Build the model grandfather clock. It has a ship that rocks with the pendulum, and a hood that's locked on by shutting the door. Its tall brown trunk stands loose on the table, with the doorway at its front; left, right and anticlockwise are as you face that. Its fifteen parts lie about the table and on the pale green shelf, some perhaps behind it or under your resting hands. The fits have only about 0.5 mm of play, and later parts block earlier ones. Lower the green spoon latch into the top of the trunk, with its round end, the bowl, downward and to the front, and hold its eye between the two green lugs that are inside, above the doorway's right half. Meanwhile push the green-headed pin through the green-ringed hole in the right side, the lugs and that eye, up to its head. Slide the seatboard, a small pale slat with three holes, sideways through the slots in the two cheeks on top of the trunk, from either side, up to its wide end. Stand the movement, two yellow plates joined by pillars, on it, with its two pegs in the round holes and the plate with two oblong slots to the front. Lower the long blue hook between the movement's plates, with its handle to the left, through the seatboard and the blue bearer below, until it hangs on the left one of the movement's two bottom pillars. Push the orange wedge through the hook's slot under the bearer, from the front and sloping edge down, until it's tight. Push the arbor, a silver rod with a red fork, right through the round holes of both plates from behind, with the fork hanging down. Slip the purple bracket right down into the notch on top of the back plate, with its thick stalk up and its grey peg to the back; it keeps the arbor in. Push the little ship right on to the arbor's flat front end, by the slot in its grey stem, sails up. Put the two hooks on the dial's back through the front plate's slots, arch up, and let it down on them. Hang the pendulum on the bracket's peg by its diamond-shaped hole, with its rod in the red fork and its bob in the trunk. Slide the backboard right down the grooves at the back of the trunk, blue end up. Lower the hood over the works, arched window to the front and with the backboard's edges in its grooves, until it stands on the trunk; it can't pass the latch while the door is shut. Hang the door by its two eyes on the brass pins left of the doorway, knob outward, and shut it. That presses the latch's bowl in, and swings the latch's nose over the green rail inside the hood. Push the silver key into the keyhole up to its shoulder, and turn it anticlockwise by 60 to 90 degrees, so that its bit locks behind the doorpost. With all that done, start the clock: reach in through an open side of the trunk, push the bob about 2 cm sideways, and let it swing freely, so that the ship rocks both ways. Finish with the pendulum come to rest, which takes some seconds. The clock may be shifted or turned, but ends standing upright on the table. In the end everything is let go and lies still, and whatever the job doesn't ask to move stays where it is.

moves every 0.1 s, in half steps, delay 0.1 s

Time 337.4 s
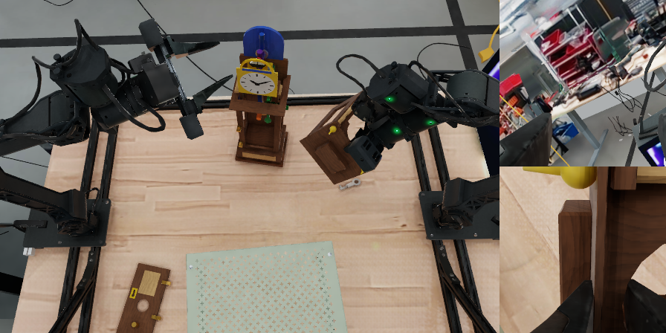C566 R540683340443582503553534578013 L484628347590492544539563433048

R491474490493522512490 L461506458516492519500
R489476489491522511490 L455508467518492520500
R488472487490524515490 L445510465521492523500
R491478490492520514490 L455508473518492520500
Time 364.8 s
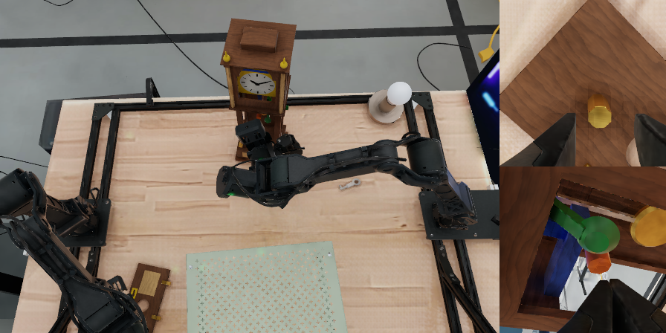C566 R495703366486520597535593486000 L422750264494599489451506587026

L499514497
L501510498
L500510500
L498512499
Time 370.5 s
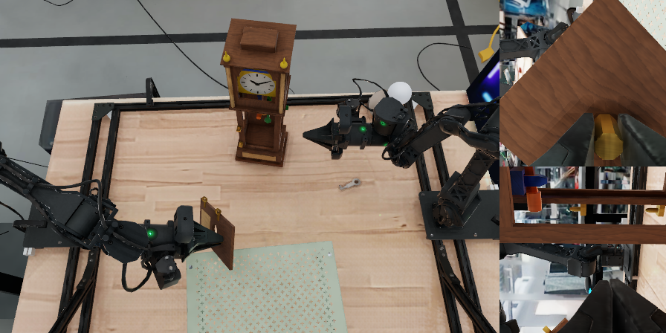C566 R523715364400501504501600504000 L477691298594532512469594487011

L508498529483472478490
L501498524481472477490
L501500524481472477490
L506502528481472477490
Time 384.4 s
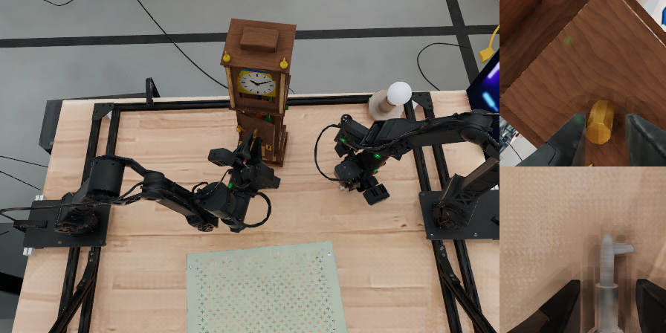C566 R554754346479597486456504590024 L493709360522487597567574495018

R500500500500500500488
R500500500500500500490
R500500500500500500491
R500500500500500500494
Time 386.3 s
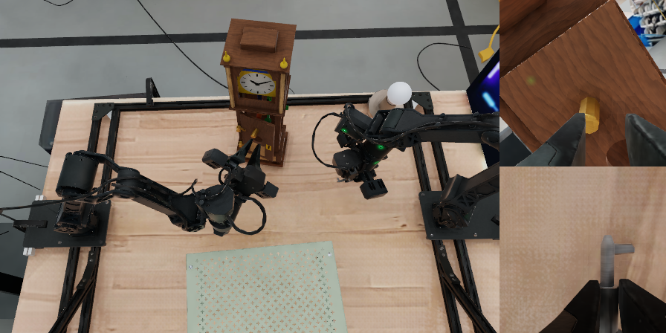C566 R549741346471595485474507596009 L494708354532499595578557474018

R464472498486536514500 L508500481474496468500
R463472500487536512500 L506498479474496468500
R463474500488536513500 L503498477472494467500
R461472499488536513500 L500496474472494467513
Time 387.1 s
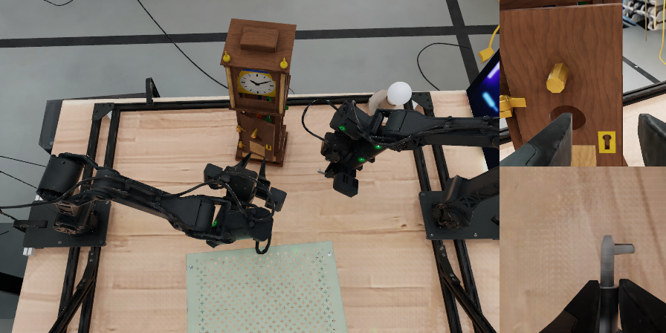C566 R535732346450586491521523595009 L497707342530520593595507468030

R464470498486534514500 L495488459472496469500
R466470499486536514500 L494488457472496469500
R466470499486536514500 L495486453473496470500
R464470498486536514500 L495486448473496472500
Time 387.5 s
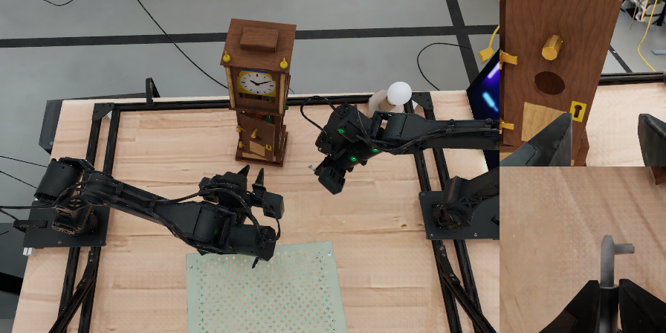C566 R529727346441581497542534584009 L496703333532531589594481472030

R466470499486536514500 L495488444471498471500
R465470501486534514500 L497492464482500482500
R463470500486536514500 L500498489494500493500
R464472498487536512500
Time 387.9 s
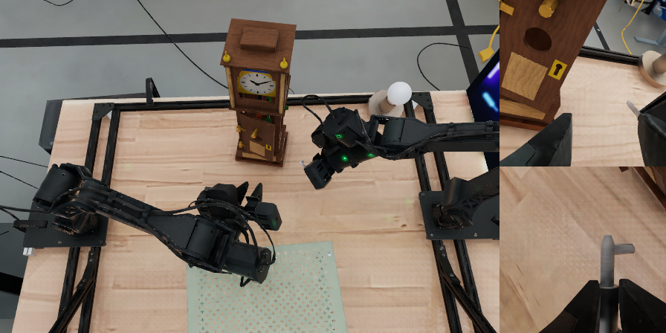C566 R522721346434575505557545569009 L496701325536538585591466477030

R466472499487536512500
R466472499486534514500
R466470499485534516500
R467472497485536516500
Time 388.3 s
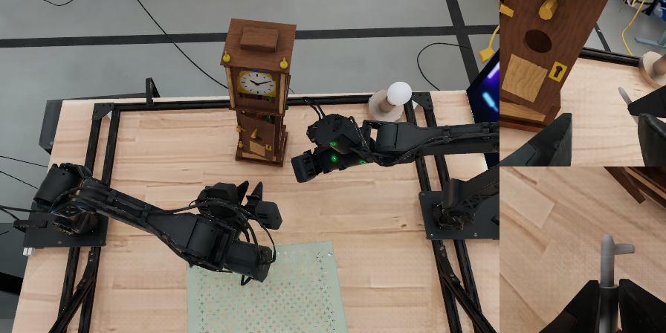C566 R516716345431571516568556548009 L496701325536538585591466477030

R466470499486536514500
R467470497486534514500
R467470497485534516500
R467472495485534516500
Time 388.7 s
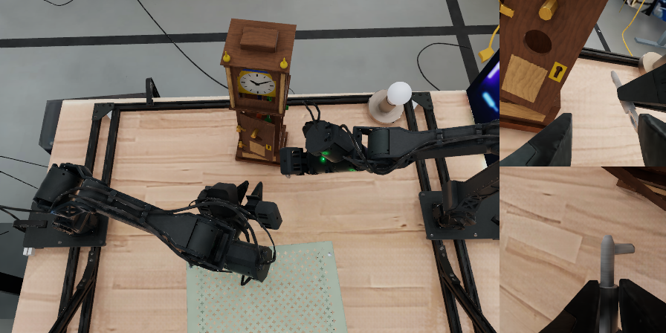C566 R509711345430566527571565526009 L496701325536538585591466477030

R467470497485534516500
R479482498490520509500
R483484500493518508500
R481484499493520508500
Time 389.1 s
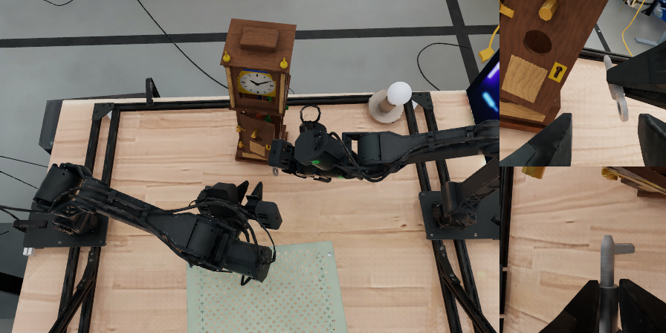C566 R504708344431563534569571509009 L496701325536538585591466477030

R479482498492522510500
R487488499496514505500
R490490498497510503500
R490492498496510505500
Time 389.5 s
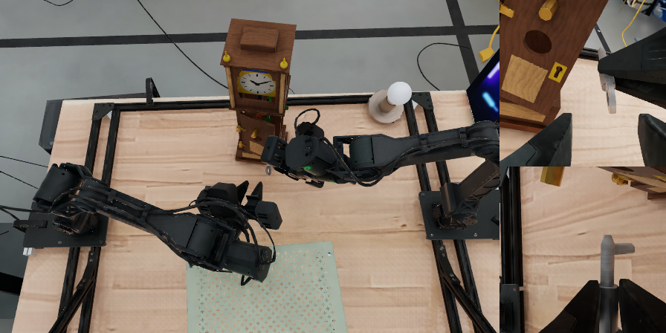C566 R502705344433562541567574498009 L496701325536538585591466477030

R490490498495510507500
R490492498496510505500
R490490498496508505500
R492492499496508505500
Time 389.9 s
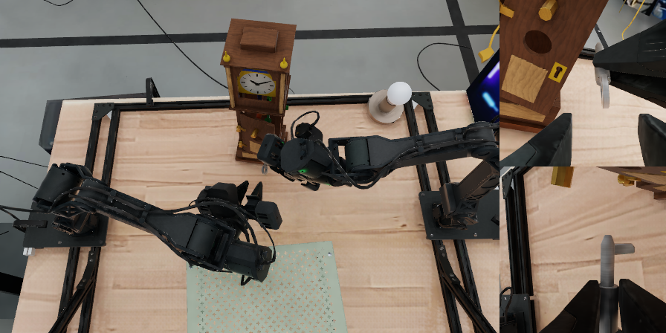C566 R500704343433560544564577491009 L496701325536538585591466477030

R492492499498508506500
R494494500499506502500
R496496498
hold
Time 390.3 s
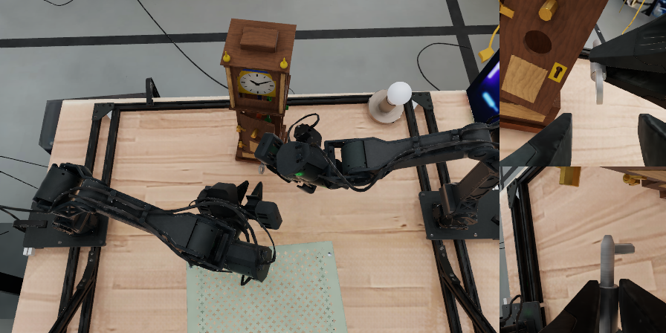C566 R499703343434560546562577488009 L496701325536538585591466477030

hold
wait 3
L506504513501500498494
L511508526501500498494
L510506519501500498488
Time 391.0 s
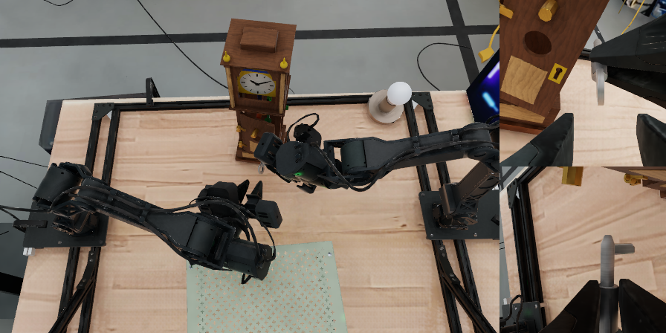C566 R499703343434560546562578488009 L497702328536537586591466477025

L508506516500500500489
L509506515501502498493
L510508519
L507504514
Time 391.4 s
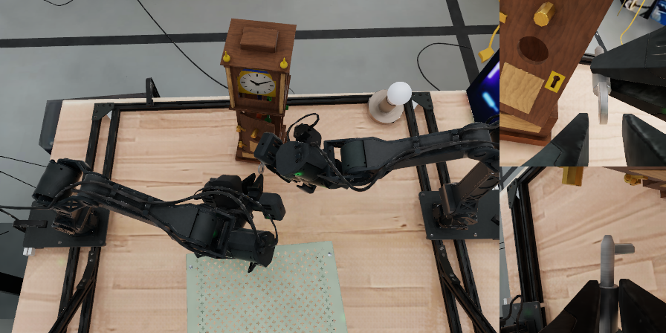C566 R499703343434560546562578488009 L499703331537536586591466476015

L506504511
L504504510
L503502508
L504502506
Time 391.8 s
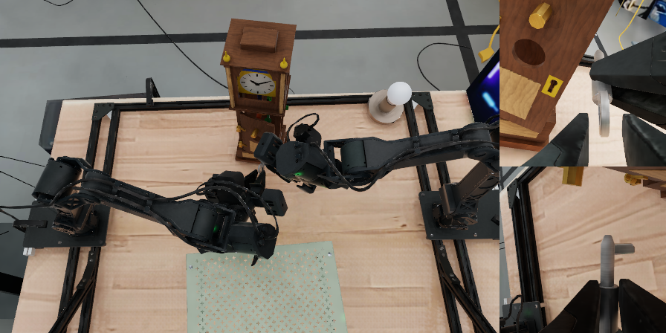C566 R499703343434560546562578488009 L500704333537537586591465476015

L506504507
L505504509
L502504505499500502495
L502502501500500500495
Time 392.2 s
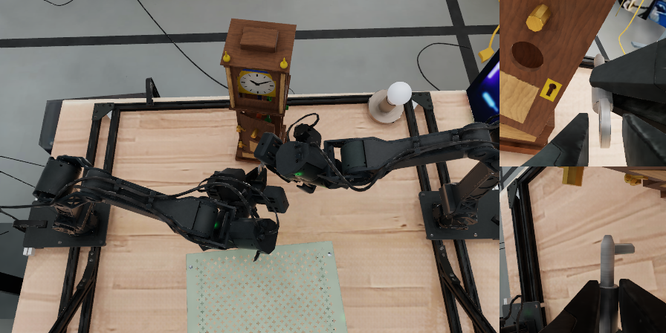C566 R499703343434560546562578488009 L500704335537537585591465476014

L501500498500500500493
L501500498500500500494
L501500498500500500495
hold
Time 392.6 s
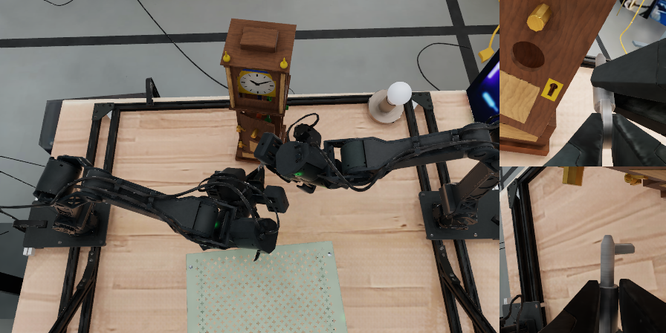C566 R498703343434560546562578488009 L500704335537537585591466476004

hold
hold
L500502500500500500504
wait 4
R500500500499500502514
R500500500499500502512
R500502500500500500508
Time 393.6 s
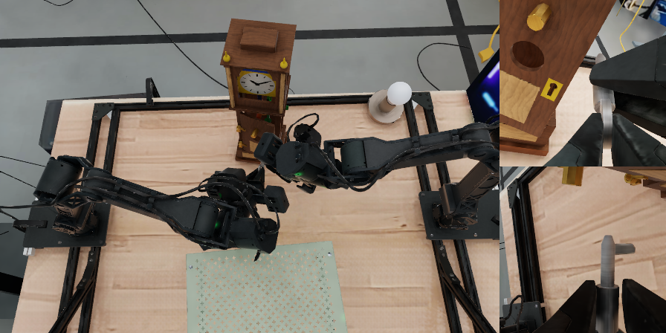C566 R498703343434559546562578488020 L500704335537537585591465476004

R501502498
hold
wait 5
R515488491 L502520505503496514500
R528472479 L506542511504492528500
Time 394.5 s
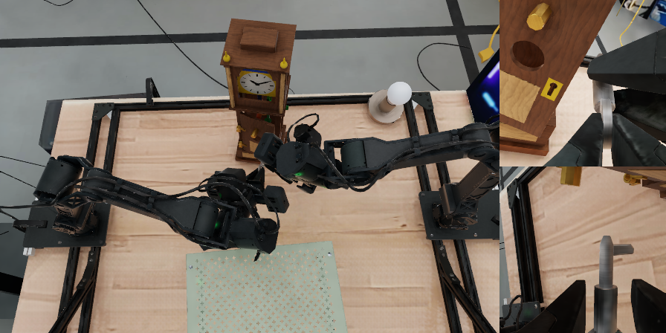C566 R499702342434560546562578488020 L501706335536537586591467476004

R534476479494490498500 L505554515505490536500
R532486485488480497500 L504554517507490537500
R522498498484470498500 L505554515507492535500
R513506505484466498500 L505552515505492535500
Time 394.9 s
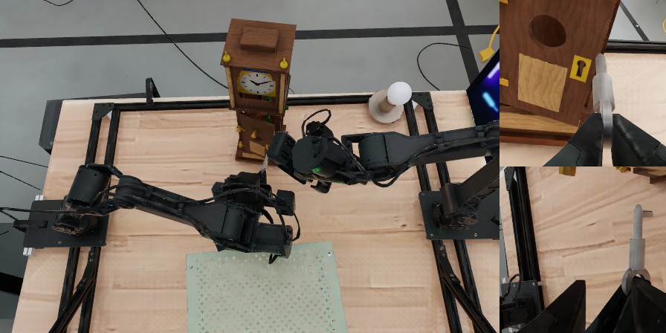C566 R505698339430563533564576490020 L501718338519540589598494482004

R518502520484466498500 L507538526505494526500
R526494526483464500500 L506526539503494519500
R534488533482464501500 L507514526503498510500
R538486533482464501500 L503504510
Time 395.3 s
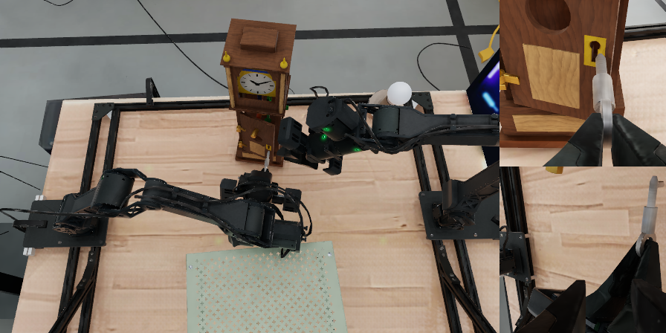C566 R509698344426566511566575494020 L501724343511540591599507485004

R533494535481464505500
R526504537480466507500
R517520539479466509500
R511526543478468511500
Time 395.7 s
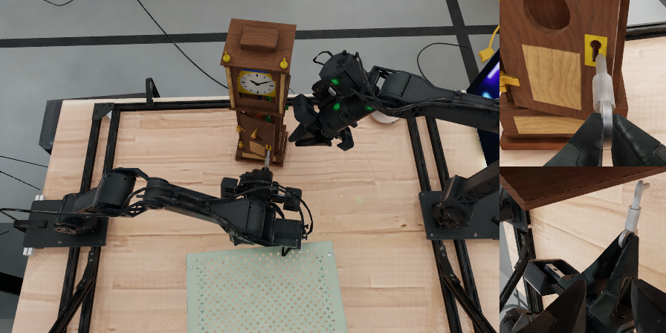C566 R515699353424562480564577499020 L502724344511540591599508485004

R508534549477472514500
R511536554475474518500
R512540555475478518500
R513538548478484517500
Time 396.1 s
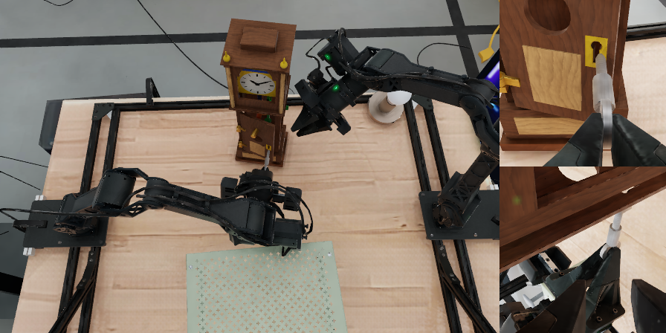C566 R517706363424548456555583495020 L502724344511540591599508485004

R509532541483490515500
R504516521492494510500
R504514517493498508500
R505514519493498508500
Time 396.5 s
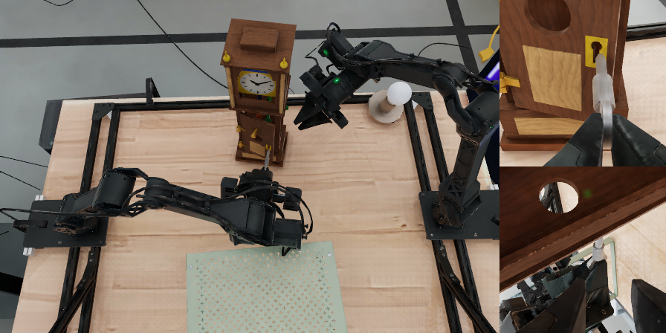C566 R519711368423538449549587490020 L502724344511540591599508485004

R506514522491498507500
R504510517494498509500
R504508512495500507500
R504510512496500505500
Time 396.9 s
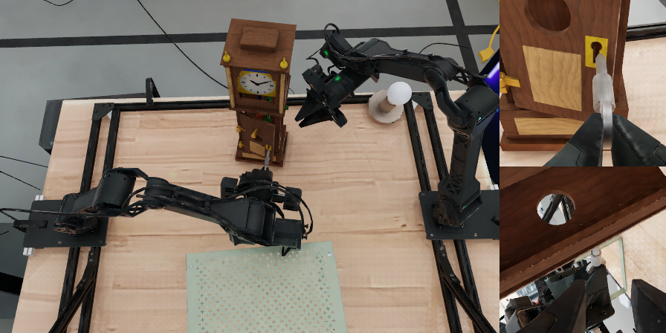C566 R520713372421531447545588486020 L502724344511540591599508485004

R501508509
R501506509497500503500
R503504510497500503500
R503506508496500505500
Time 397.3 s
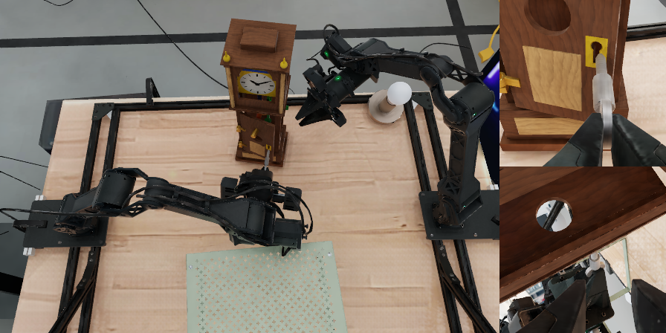C566 R520715374420528446542589483020 L502724344510540591599508485004

R501506507
R500504504
hold
hold
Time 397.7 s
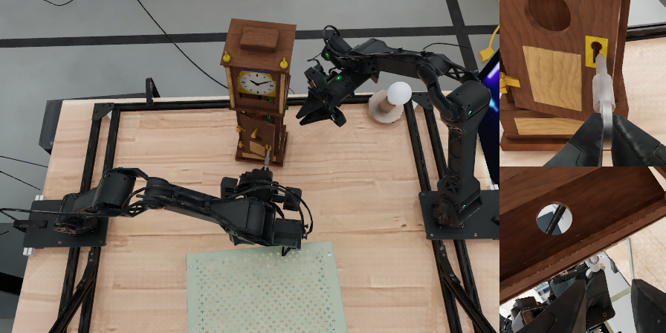C566 R520716375420526446541589482020 L502724344510540591599508485004

hold
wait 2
L501502503501498498500
L502500505
L503500510
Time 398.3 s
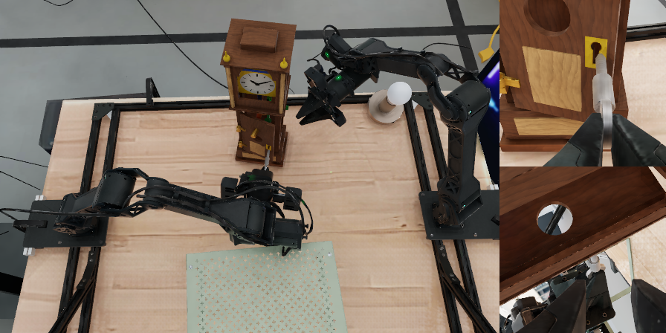C566 R520716375420526446541589482020 L502724344510540591599507486004

L503500514
L503500519
L504500523
L504500523
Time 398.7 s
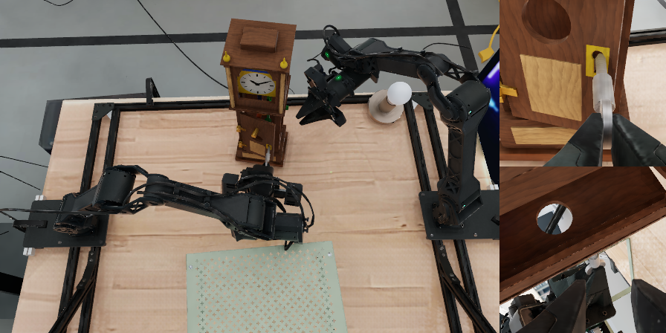C566 R520716375420526446541589482020 L502724347510540591599507486004

L504500521
L505500519
L504498517
L504498512
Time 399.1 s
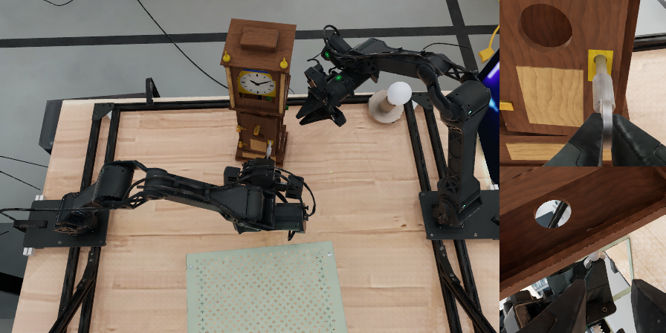C566 R520716375420526446541590482020 L503724351510540591599507486004

L501500507
L502502505
hold
L499502502
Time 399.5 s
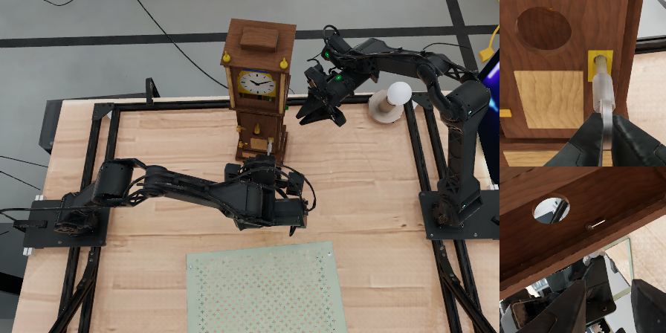C566 R520716375420526446541590482020 L503724353510540591599508486004

L498500504
L498500506
L500498504
L501498503
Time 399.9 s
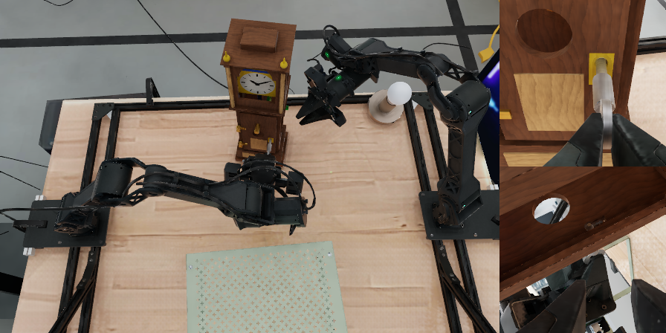C566 R520716375420526446541590482020 L503724353510540591599507486004

L501500507
L502500512
L504500512
L502502512
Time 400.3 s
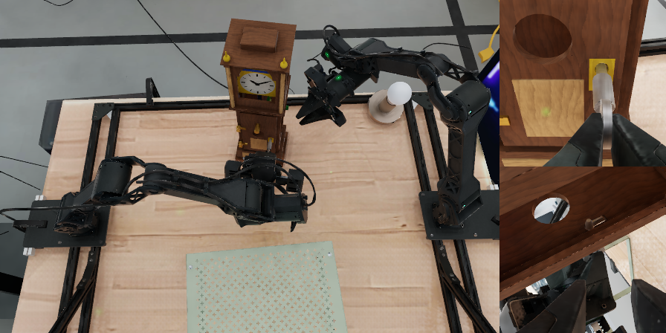C566 R520716375420526446541590482020 L504724355510540591599507486004

L503500510
L501500507
L502500505
L501500507
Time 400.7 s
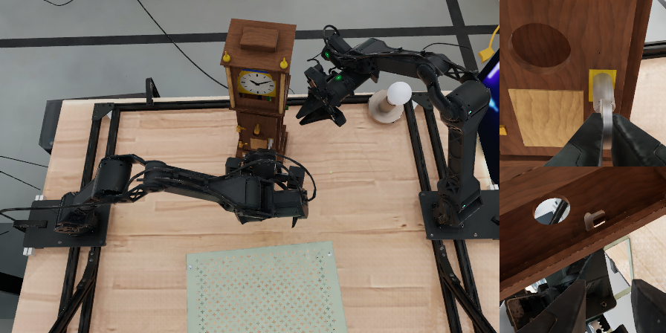C566 R520716375420526446541590482020 L504724357510540591599507486004

L500498504
hold
hold
hold
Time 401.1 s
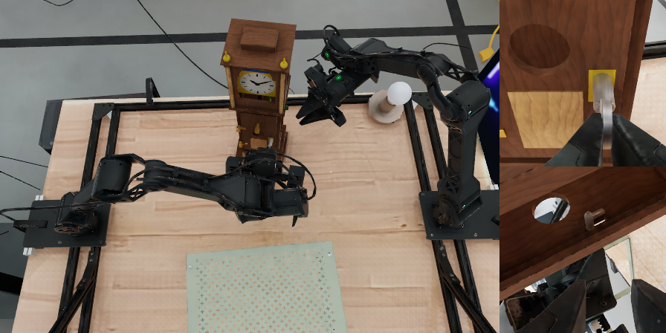C566 R520716375420526446541590482020 L504724357510540591599508486004

L501500503498500488500
L501500503496500479500
L499500502495500474500
L501498503496500472500
L500500500496500472500
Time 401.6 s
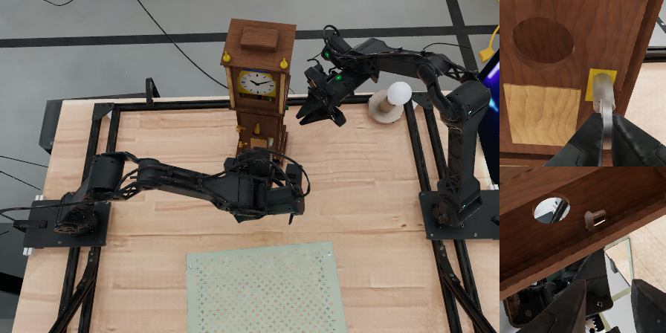C566 R520716375420526446541590482020 L505724357516540590599494485004

L500500500495500474500
L500500500495500474500
L502500501496500472500
L501500503496500472500
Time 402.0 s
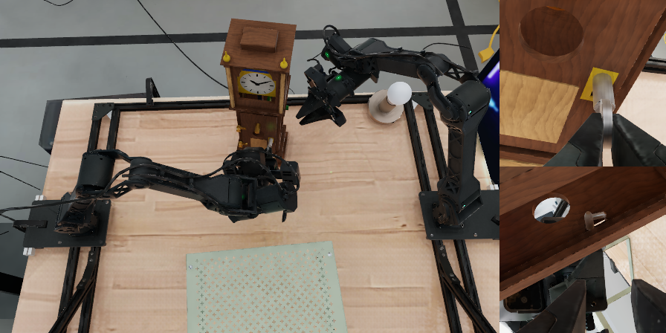C566 R520716375420526446541590482020 L505723356524539589595473486004

L500500500495500474500
L500500500495500474500
L499500502495500474500
L500500500495500474500
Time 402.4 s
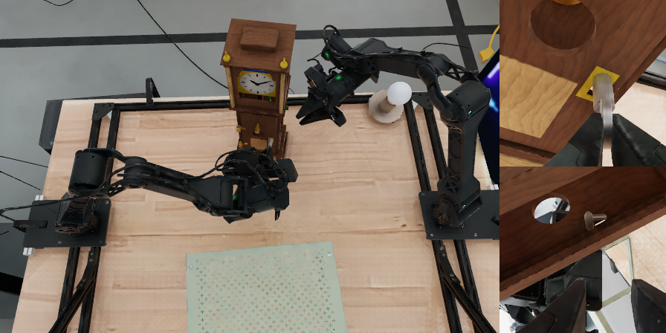C566 R520716375420526446541590482020 L506722356531537588590458487004

L500500500495500474500
L499498502494500472500
L500500500494500472500
L500500500495500474500
